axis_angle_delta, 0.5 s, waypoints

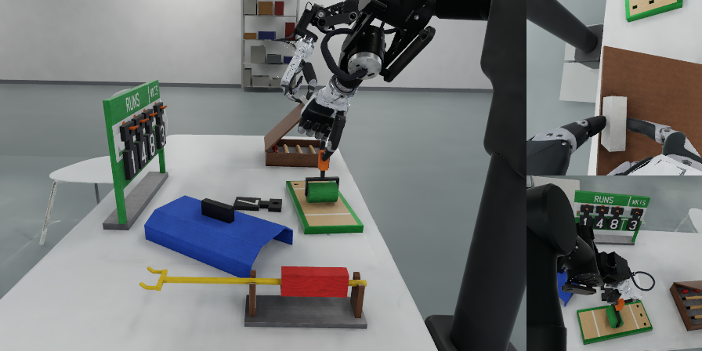R 427 -310 179, -43 40 -81, 90 16 -40, 14, tips -1 109 196, -2 157 203, -11 117 143, -31 122 144, -48 130 145. L 382 23 118, -2 8 -100, 20 -98 -8, 18, tips 26 107 197, 28 157 205, 31 119 145, 49 121 142, 66 128 140. Camera 427 808 370, 10 -93 -36, -99 -11 1

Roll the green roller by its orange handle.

right position: 0.0 0.0 0.0; rotation: -0.33 0.94 0.09 0.1; gripper: 0.7; thumb: 0.0 0.0 0.0; index: 0.0 0.0 0.0; ring: 0.0 0.0 0.0
left position: 1.3 -7.1 -0.3; rotation: 0.77 0.29 -0.57 0.5; gripper: 0.0; index: 0.0 0.0 0.0
